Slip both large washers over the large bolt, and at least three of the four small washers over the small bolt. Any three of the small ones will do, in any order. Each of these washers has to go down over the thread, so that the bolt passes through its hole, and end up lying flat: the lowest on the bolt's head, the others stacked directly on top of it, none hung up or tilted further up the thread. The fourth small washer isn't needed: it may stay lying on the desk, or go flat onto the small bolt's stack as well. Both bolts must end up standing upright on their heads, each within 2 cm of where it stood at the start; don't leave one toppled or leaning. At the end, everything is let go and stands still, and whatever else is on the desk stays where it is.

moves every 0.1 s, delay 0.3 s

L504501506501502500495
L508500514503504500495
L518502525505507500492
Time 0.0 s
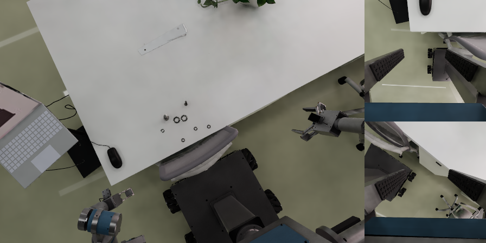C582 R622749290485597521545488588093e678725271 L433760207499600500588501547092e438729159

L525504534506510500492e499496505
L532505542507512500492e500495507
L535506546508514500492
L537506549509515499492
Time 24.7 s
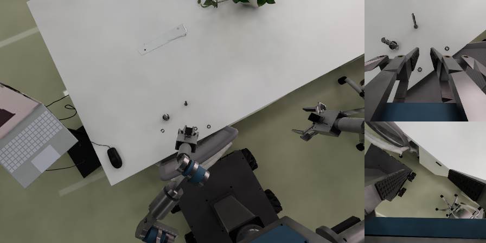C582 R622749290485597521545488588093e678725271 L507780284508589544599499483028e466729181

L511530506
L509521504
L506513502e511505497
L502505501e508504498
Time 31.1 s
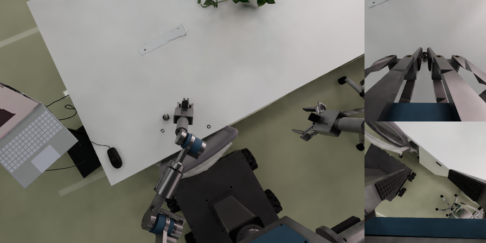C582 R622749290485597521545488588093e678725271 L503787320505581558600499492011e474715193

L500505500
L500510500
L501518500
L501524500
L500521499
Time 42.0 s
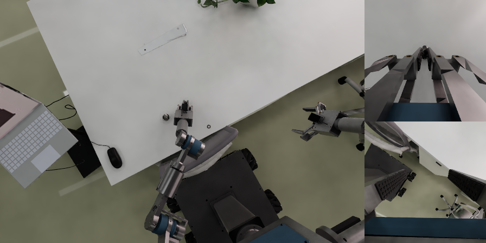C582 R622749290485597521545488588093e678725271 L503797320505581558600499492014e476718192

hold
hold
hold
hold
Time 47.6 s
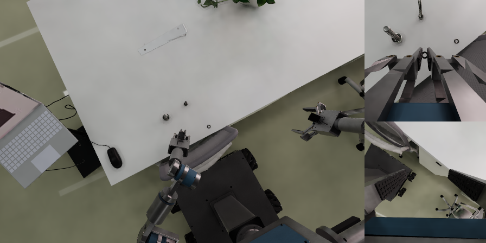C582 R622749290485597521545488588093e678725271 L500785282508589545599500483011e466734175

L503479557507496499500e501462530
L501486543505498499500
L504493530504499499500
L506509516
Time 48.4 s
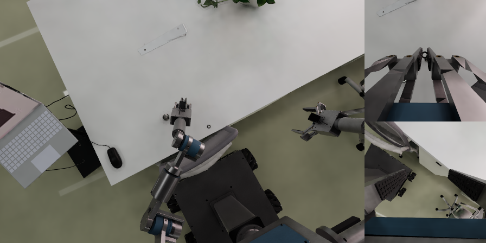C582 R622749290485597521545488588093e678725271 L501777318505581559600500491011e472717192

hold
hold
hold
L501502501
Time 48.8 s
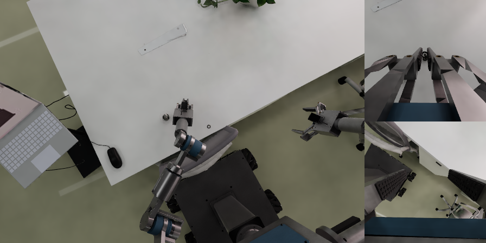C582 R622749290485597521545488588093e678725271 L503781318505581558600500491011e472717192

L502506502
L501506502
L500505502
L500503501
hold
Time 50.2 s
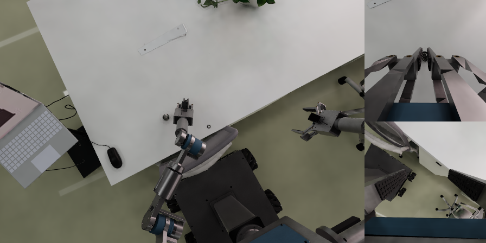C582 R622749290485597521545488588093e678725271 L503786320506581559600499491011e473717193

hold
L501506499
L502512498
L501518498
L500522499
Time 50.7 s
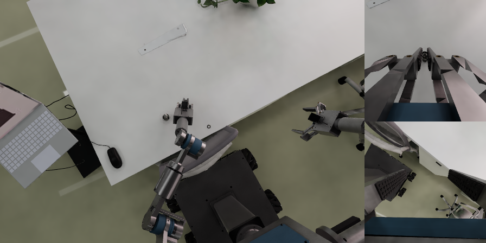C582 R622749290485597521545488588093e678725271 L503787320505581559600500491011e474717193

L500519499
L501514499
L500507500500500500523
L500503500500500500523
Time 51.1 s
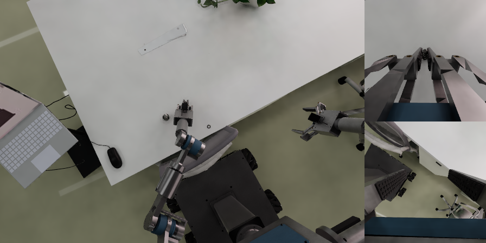C582 R622749290485597521545488588093e678725271 L503793320505581559600500491011e475718192

L500500500500500500516
hold
hold
hold
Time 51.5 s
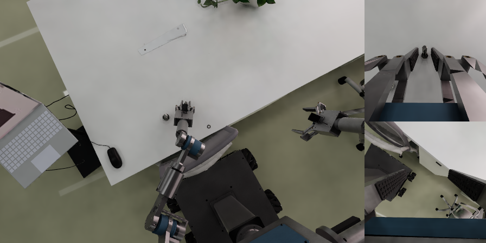C582 R622749290485597521545488588093e678725271 L503797319506581558600500491031e476719192

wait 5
L499495493
L498491486
L494481474496500501537
L493471465494500501537
L493463466493499501525
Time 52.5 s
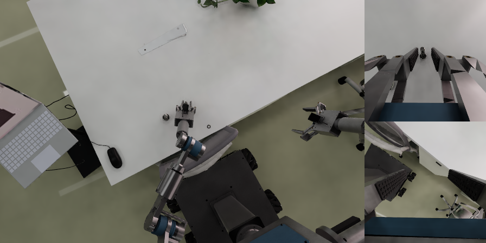C582 R622749290485597521545488588093e678725271 L504795319506580559600499491032e475720191

L493462467492499501507
L497470478495500501500
L497482486497500500500
L499492493
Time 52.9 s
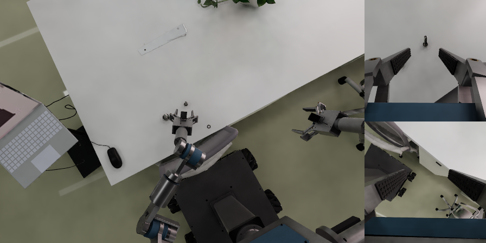C582 R622749290485597521545488588093e678725271 L501782304504586551600500491068e467722188

L499498498
hold
hold
hold
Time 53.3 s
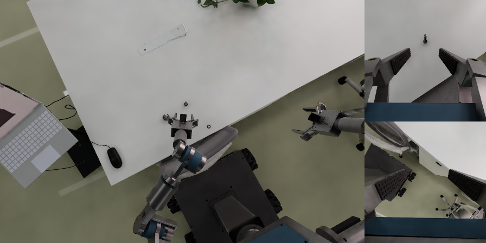C582 R622749290485597521545488588093e678725271 L501775299504588548600500491068e465719189

hold
hold
hold
hold
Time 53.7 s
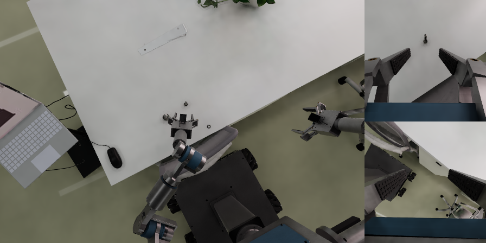C582 R622749290485597521545488588093e678725271 L501775299504588548600500491068e465719189

hold
hold
hold
hold
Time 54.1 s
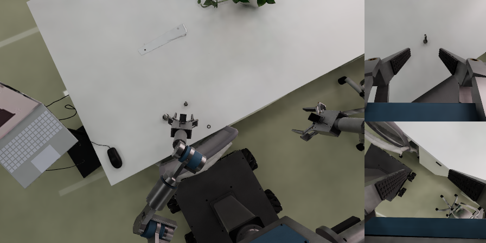C582 R622749290485597521545488588093e678725271 L501775299504588548600500491068e465719189

hold
hold
hold
hold
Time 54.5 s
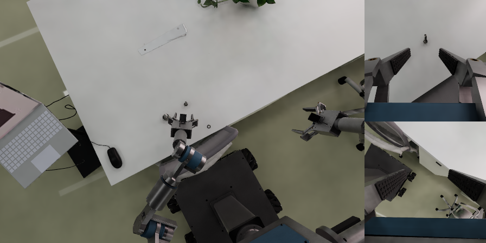C582 R622749290485597521545488588093e678725271 L501775299504588548600500491068e465719189

done
